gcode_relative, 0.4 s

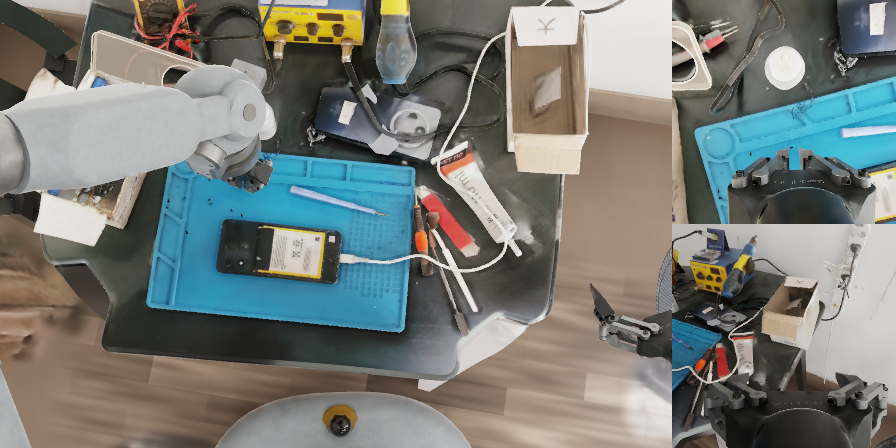R 295 -350 170, 77 20 -61, 26 -97 2, 102. L 456 123 17, -1 -1 -100, -38 -93 1, 14. Camera 149 6 1152, 21 -1 -98, -3 -100 0

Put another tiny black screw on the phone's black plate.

T2 G91 G1 X-0.2 Y0.3 Z-4.7
